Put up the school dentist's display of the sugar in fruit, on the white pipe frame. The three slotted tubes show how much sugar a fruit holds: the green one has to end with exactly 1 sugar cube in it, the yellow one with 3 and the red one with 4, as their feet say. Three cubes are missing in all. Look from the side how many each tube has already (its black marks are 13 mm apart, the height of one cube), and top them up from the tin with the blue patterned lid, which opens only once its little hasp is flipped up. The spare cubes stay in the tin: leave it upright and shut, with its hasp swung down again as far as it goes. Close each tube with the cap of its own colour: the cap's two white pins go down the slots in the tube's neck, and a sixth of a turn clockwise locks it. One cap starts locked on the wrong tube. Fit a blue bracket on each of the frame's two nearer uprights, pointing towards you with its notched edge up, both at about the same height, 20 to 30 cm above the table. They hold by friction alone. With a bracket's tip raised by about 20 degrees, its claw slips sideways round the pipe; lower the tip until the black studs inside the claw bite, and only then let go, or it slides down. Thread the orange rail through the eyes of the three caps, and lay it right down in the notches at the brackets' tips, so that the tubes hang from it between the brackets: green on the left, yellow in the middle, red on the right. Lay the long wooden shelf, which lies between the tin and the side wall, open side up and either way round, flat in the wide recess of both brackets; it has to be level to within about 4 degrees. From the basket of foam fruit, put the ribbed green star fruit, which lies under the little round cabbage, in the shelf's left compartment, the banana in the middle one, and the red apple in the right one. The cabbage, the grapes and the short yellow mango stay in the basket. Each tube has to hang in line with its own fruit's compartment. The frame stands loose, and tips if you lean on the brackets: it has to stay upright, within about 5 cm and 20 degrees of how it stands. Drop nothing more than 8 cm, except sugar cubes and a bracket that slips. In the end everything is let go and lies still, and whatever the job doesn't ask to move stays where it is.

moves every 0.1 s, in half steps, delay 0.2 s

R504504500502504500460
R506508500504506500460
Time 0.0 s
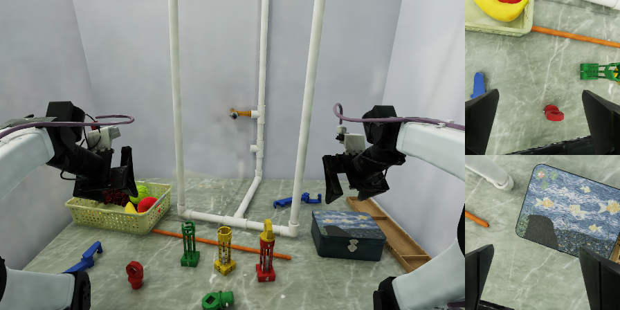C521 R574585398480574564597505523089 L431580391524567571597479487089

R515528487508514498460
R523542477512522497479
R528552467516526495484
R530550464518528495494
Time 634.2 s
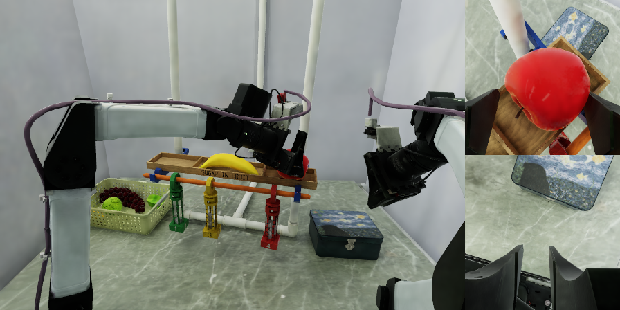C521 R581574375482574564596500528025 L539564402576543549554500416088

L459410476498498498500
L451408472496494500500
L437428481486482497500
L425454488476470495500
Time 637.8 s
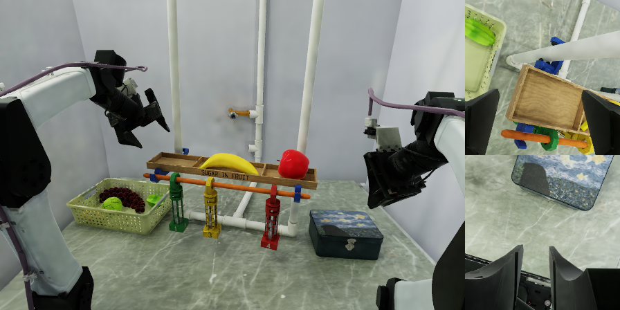C521 R581574375482574564596500528025 L442555430523562575586451514088

L465570512471484483500
L455578520469480481500
L463570514473484483500
L471576515473484483500
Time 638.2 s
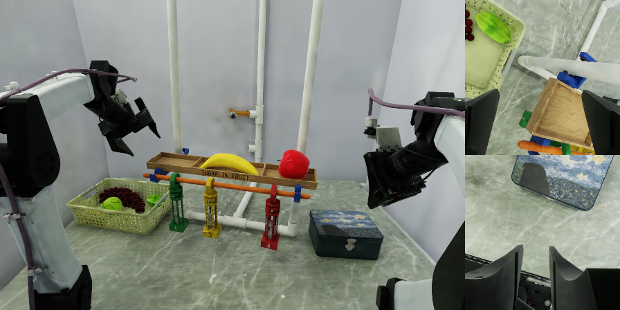C521 R581574375482574564596500528025 L435561433520566572583449524088

L479578517475484481500
L475592523473480479500
L479586521475484481500
L487596519473484481500
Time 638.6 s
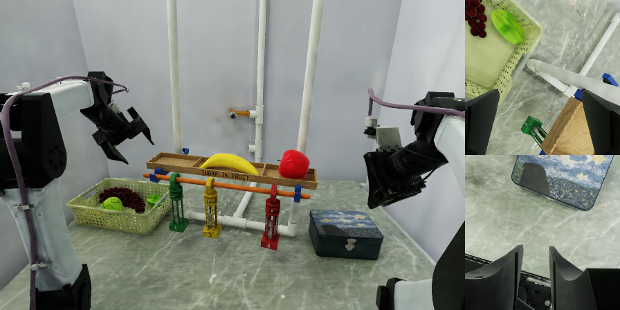C521 R581574375482574564596500528025 L428570438516572567576447538088

L493596518475484481500
L495606524475482479500
L495598516475484481500
L501602516475484481500
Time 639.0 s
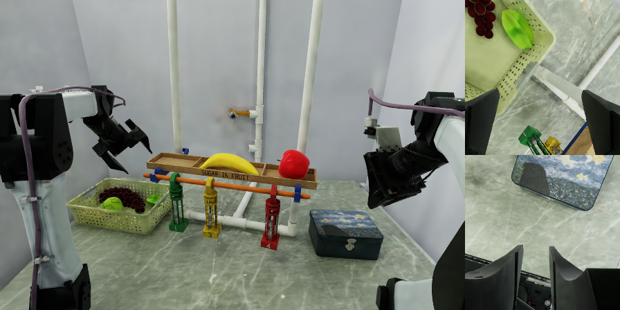C521 R581574375482574564596500528025 L426580442516577562569447549088

L507598514477484481500
L511598513477484481500
L512594509477484483500
L514586505477486485500
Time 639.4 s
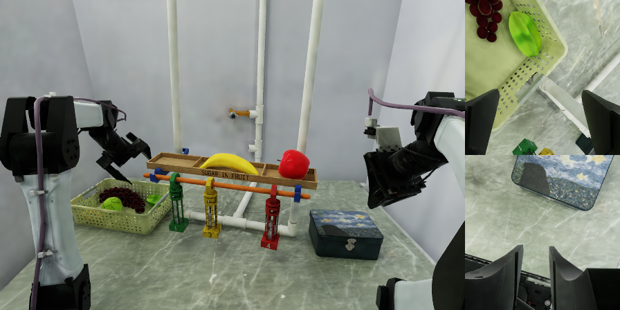C521 R581574375482574564596500528025 L425591446516580557561446558088

L512574499479486487500
L514566497479488489500
L516562493479490489500
L516558491482490491500
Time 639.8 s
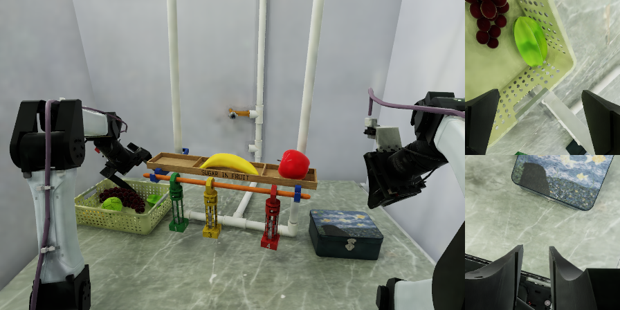C521 R581574375482574564596500528025 L425599449517582554554447565088

L512552491482492493500
L509546490484492495500
L509548488482492495500
L511546489482490493500
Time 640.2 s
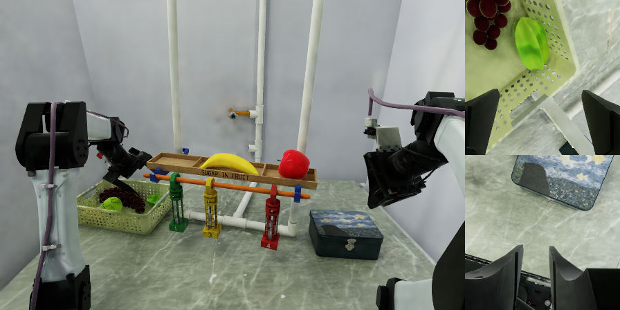C521 R581574375482574564596500528025 L427602450517584552551447568088

L509544490484492493500
L509538490486494495500
L507530490488496497500
L505526488488496499500
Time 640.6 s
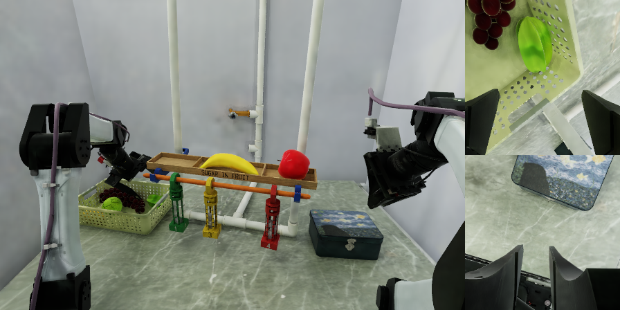C521 R581574375482574564596500528025 L427606450518585549547449572088

L505526488488498499500
L505526488488498499500
L505526488488498499500
L505522488490498498500
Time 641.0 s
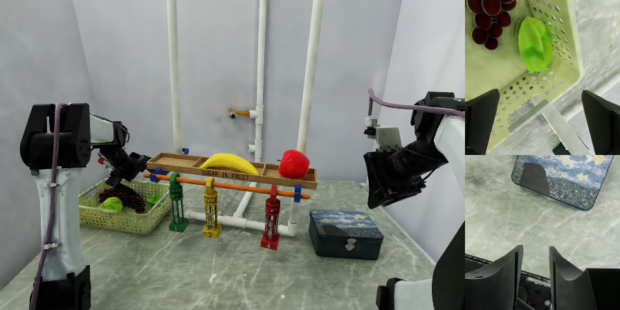C521 R581574375482574564596500528025 L427606450518585549546449572088

L505514488492500498500
L501508488
L502506490
L500504492
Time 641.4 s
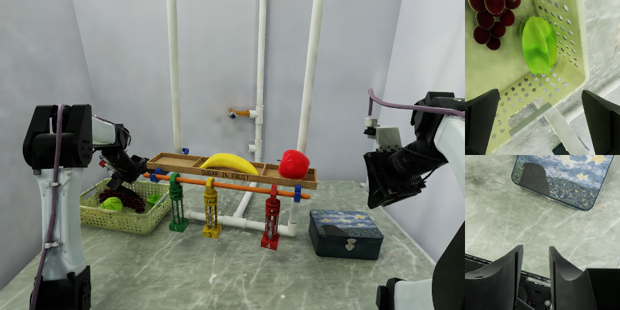C521 R581574375482574564596500528025 L428608450518587547546451574088

L500504494
L500502496
hold
hold
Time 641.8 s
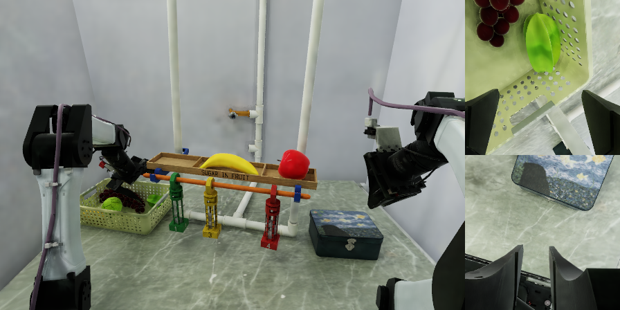C521 R581574375482574564596500528025 L428609449518587545546452575088

L498500504504496498494
L501498512510492496494
L501496518514488493488
L499492524518486493488
L501486524524482491488
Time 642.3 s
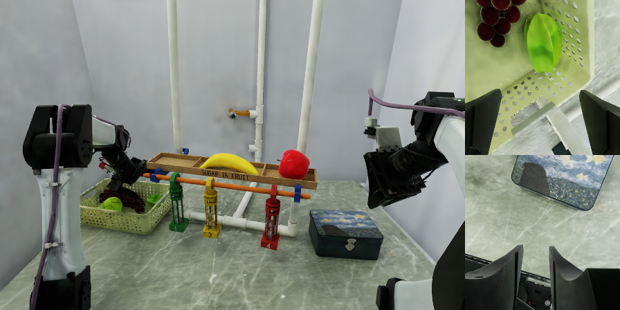C521 R581574375482574564596500528025 L428611449518587545543452576081

L501484522527480489488
L503482518531478486488
L501466524529482489488
L501460528528488493493
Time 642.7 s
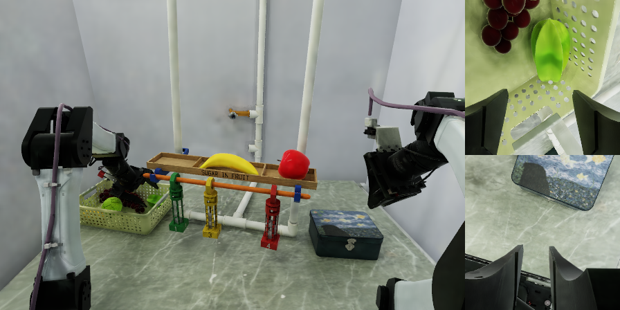C521 R581574375482574564596500528025 L429615448518586548536449578066

L499460530524492495500
L501470520520496497500
L503478512516496497500
L504480510514498497500
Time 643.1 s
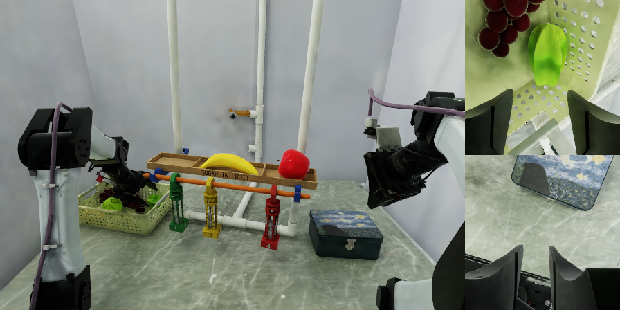C521 R581574375482574564596500528025 L429616450517582554529443577057

L505480514512498499500
L505482518512500499500
L505486520512500499500
L505490520510502502500
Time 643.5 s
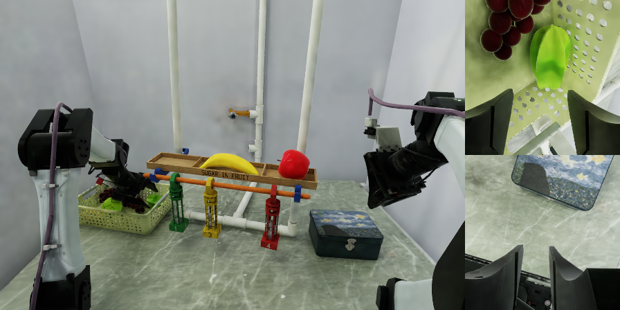C521 R581574375482574564596500528025 L429617450518582555528442577057

L507496522510500502500
L507502522508500500500
L507506526508500500500
L503506524508500500500
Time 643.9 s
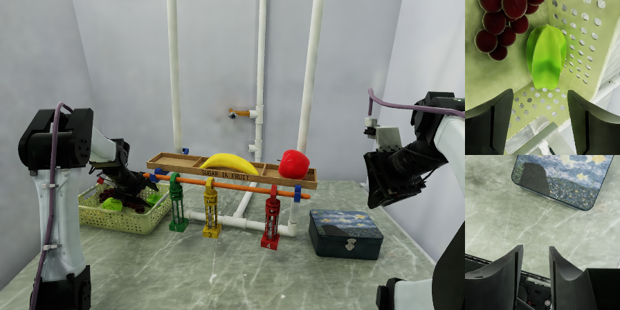C521 R581574375482574564596500528025 L430617451518581556528441576057

L503504526508500500500
L503500530510500500500
L506498532510500502500
L506496532510500502500
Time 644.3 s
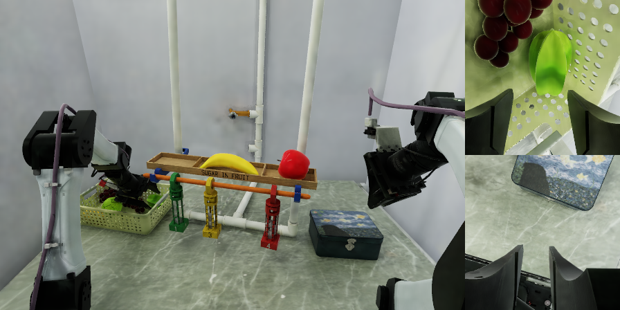C521 R581574375482574564596500528025 L431620451518582555528442577057

L506494534512500501500
L504490538512500501500
L502490540514500501500
L500492540512500501500
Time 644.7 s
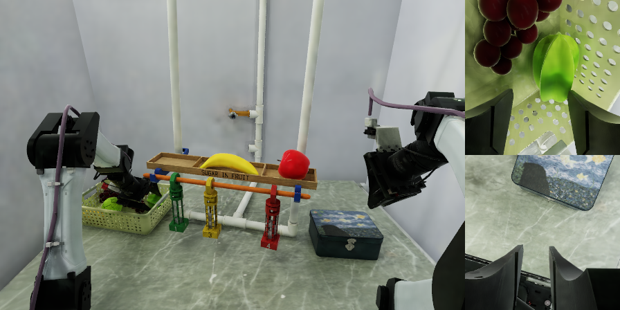C521 R581574375482574564596500528025 L432623452519582554528443577057

L500496538512498501500
L502500536510498500500
L502504534508498500500
L502506532508500502500
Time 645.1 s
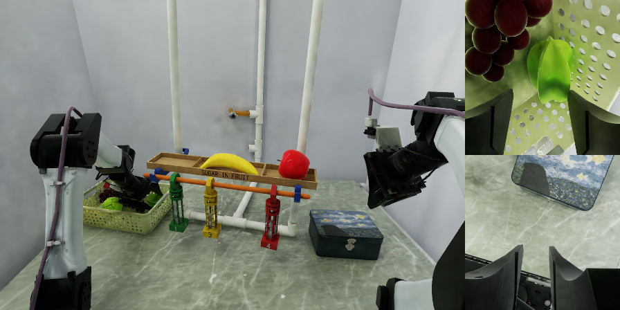C521 R581574375482574564596500528025 L432624455519581556528441576057

L501504528506500502500
L501504526506500502500
L501502522
L501502518
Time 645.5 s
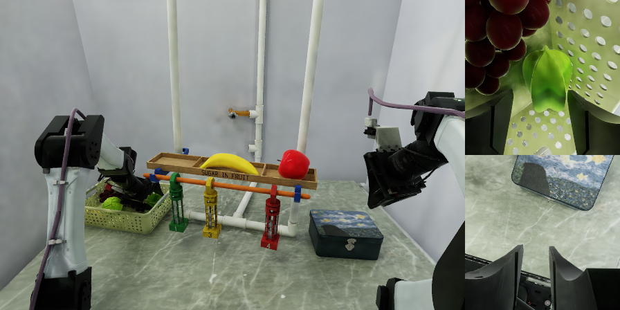C521 R581574375482574564596500528025 L433625457519581556528441576056

L501502516
L501502514
L501502514
L501502514
L501502512
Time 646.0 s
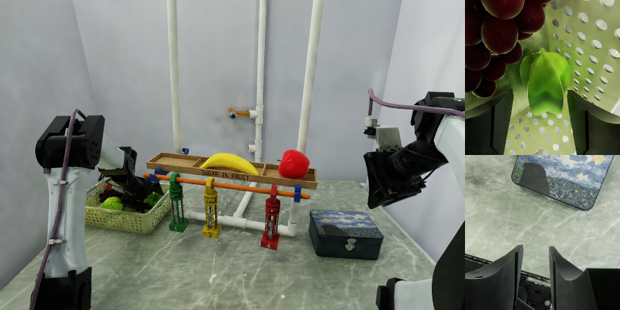C521 R581574375482574564596500528025 L433625458519580557527440575056

L500502508
L498502504
hold
hold
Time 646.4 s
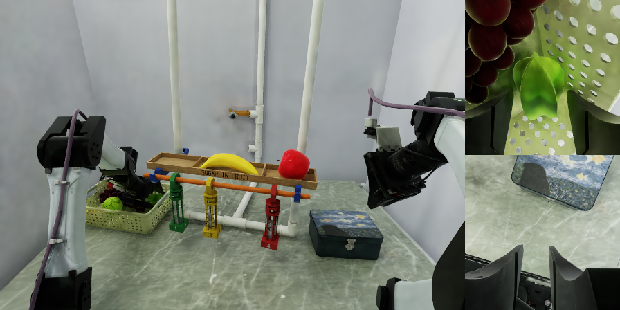C521 R581574375482574564596500528025 L433625459519579558528439574056

hold
L498502498
hold
L498504498
L498504498
L498502498
hold
L498502498
L500502498
L498502498
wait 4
L500502498498500500494
L500502498498500500494
L500502498498500500488
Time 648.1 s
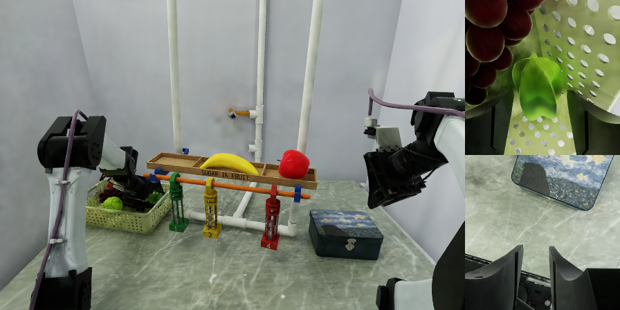C521 R581574375482574564596500528025 L433625460518579558528439574054

L500500498500500498488
L500498498500498498488
L502498498500498498488
L502496498500500498488
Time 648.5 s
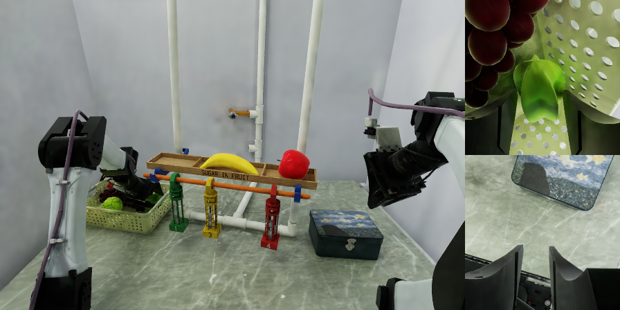C521 R581574375482574564596500528025 L433626459518579558529439574046

L502496498500500498494
L502496498500500498494
L502496498500500498494
L502496498500500498504
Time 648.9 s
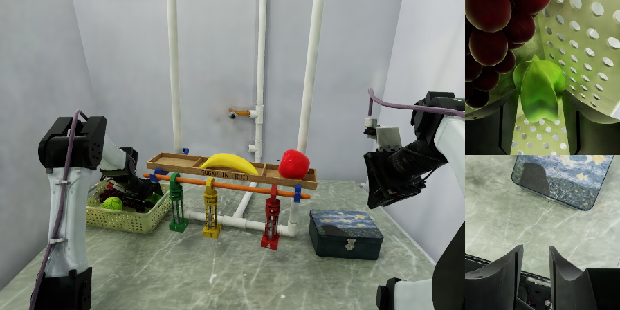C521 R581574375482574564596500528025 L432626459518580558529439574045

L502496498
L504496498
L504496498
L502496498
L502496496
L502498492498500498500
L501482486496500500500
L499468480
L499446474494500500500
L497426472
L499408474498500498500
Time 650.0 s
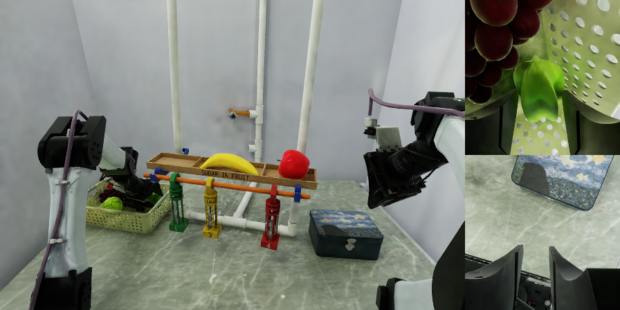C521 R581574375482574564596500528025 L433626457518582555528442577045

L501394478500502496500
L499374474493502488500
L498360468487502481500
L492338462485496471500
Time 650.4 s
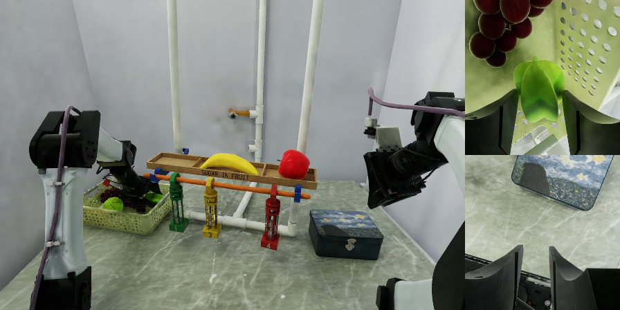C521 R581574375482574564596500528025 L433619451518585549528448581045

L492324454482492461500
L500366460488494467500
L506364456490492462500
L510360449490488458500
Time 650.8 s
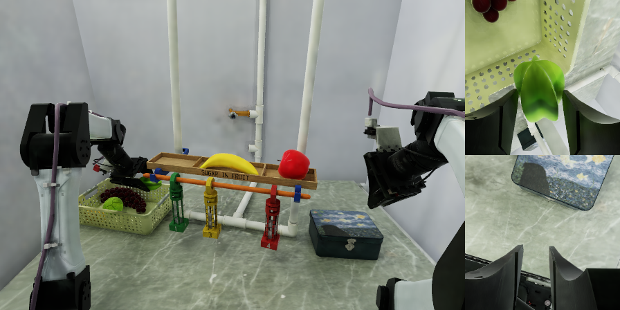C521 R581574375482574564596500528025 L429599449526587543520452585045

L513338441492486456500
L512364457500490468500
L521366443498492468500
L543374432493492472500
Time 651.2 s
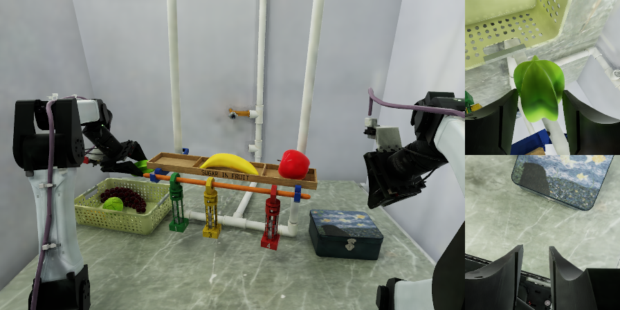C521 R581574375482574564596500528025 L428581442537584539504456590045

L556366425491490472500
L574376426489492479500
L585390432489492483500
L591412441489494485500
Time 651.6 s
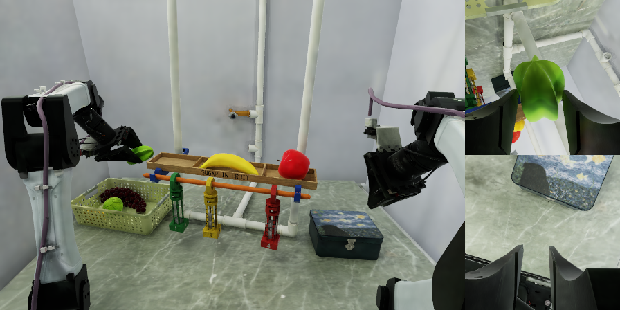C521 R581574375482574564596500528025 L432567434542583536495462593045

L592434453487494487500
L588444462488492491500
L583446470492492492500
L555454479496494496500
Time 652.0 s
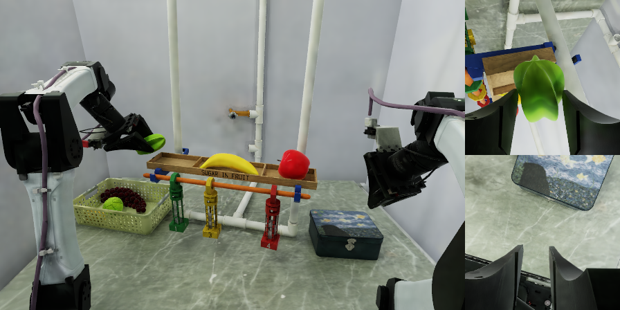C521 R581574375482574564596500528025 L446559426546584529493471595045

L545464484500494496500
L540470490502494496500
L544476492502496496500
L538476494504498496500
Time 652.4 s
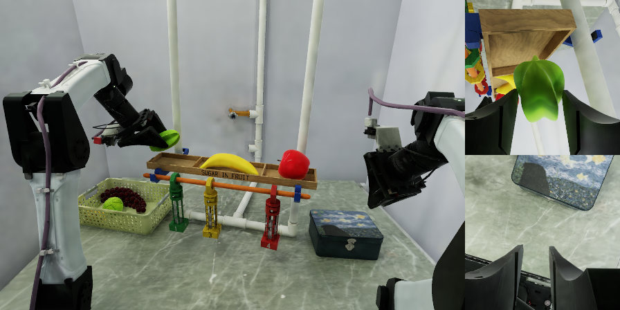C521 R581574375482574564596500528025 L455556424547584525492475597045

L524484497508498496500
L510492502510498496500
L508498502512500497500
L510496506514502497500
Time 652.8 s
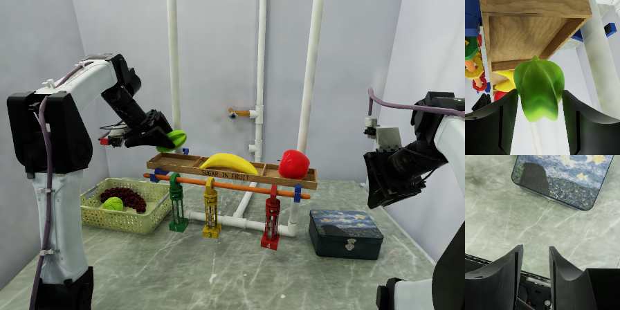C521 R581574375482574564596500528025 L459557422548585522491479597045

L510494506512502497500
L508494504512502497500
L506494500510502498500
L506490500510502498500
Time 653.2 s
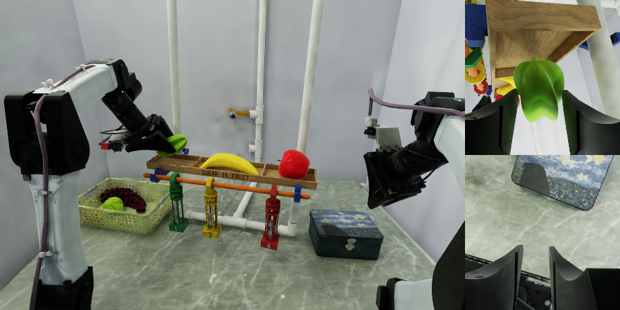C521 R581574375482574564596500528025 L460559422548585522491480598045

L506484502512502497500
L506480504512502497500
L506480502512502497500
L506480502512502497500
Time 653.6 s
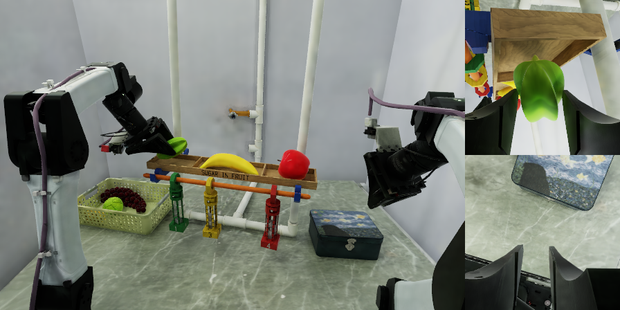C521 R581574375482574564596500528025 L460561422548585521492480598045

L506480502512502497500
L506482502510502498500
L506488502508502498500
L506496502
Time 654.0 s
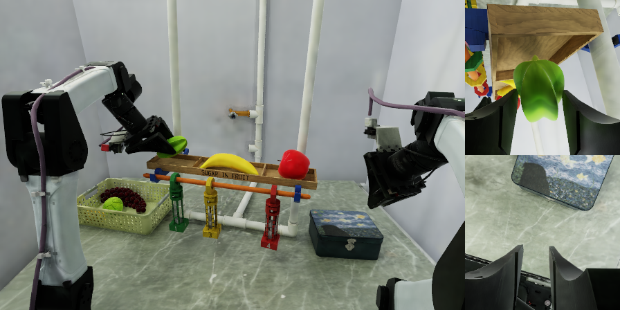C521 R581574375482574564596500528025 L460559422548584524492477597045

L504500502
hold
hold
hold
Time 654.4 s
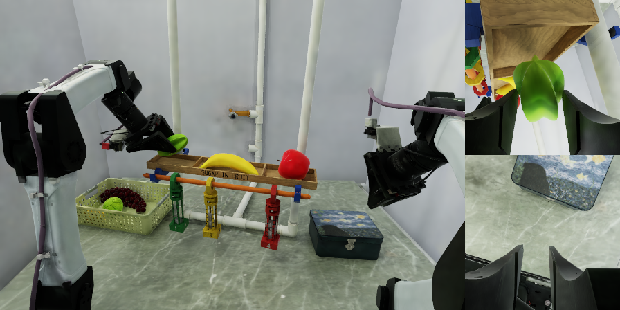C521 R581574375482574564596500528025 L460559422548584526492475596045

hold
L502506500
L500512500
L500512500
L500510500
L500506500
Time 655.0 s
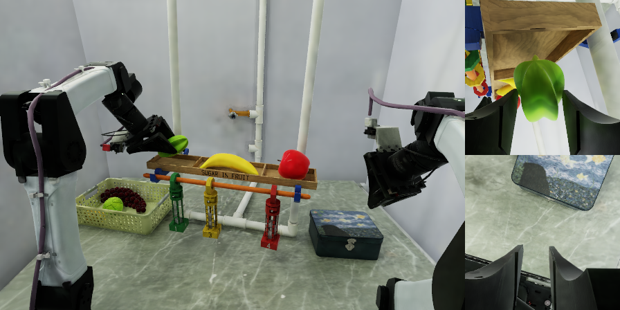C521 R581574375482574564596500528025 L461561422549584524492477597045

L500508500
L500510500
L500512502
L500510502
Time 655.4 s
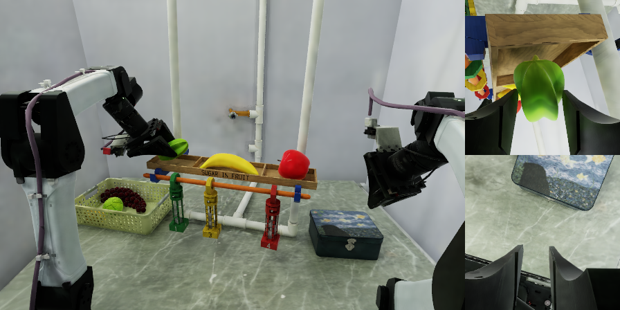C521 R581574375482574564596500528025 L461562422549584524492476597045

L500510502
L500510502
L498512502
L498514502
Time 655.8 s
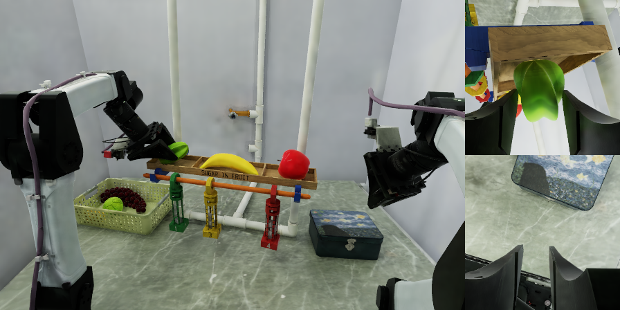C521 R581574375482574564596500528025 L461565422549583525492476597045

L498518502
L498516502
L500500500500500500500
L500500500
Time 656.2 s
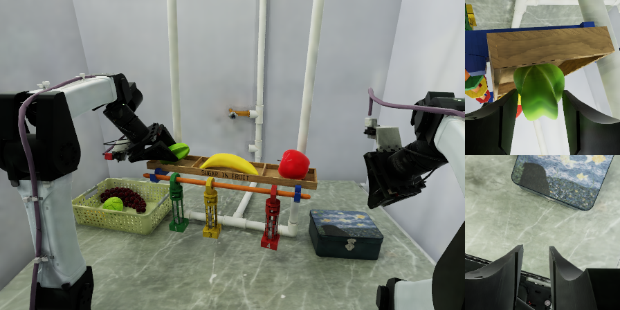C521 R581574375482574564596500528025 L461565422551582526492474596045

hold
hold
L500500500500500500514
L500500500500500500513
L498500500500500500510
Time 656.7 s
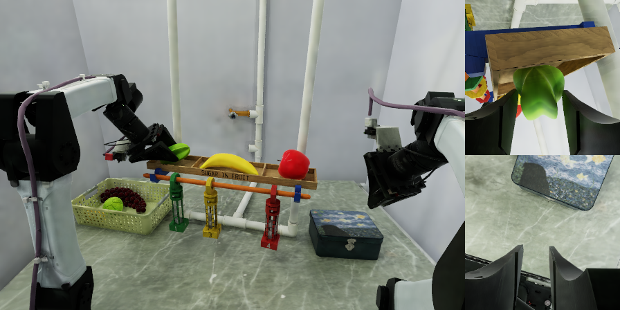C521 R581574375482574564596500528025 L461565422551582526492474596047

hold
L498498500
L498496498
L496482498
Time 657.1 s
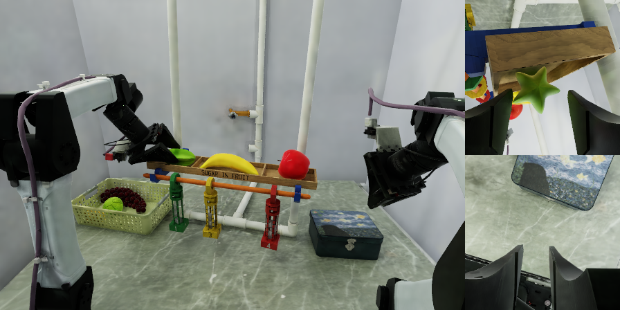C521 R581574375482574564596500528025 L461565422551582526492474596058

L492468496
L488446493
L484434493
L483432489
L477438487492502502500
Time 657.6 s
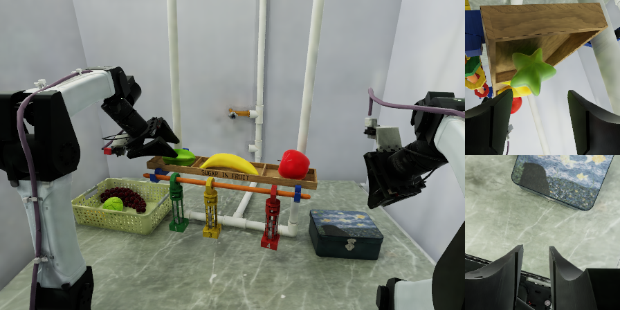C521 R581574375482574564596500528025 L461557421551581530492470595058

L473468473496510510500
L470494461503520518500
L463534442507526524500
L455548434515528529500
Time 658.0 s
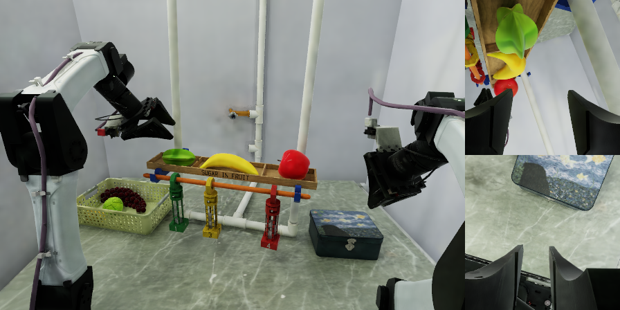C521 R581574375482574564596500528025 L459548420550581530496467594058

L455548436519524527500
L451540446529524529500
L450544456531524528500
L448556461529522529500
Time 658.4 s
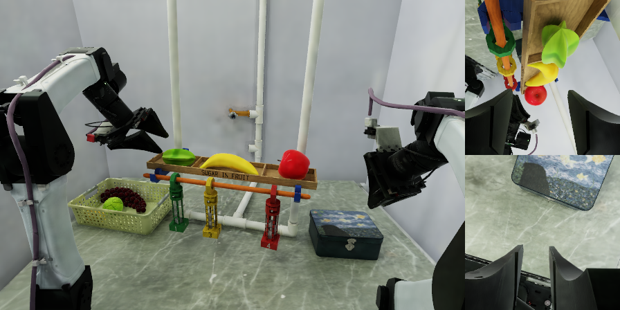C521 R581574375482574564596500528025 L454554408547584528511463592058

L444558461530526533500
L442558461530528535500
L446548469528526531500
L444548467528530535500
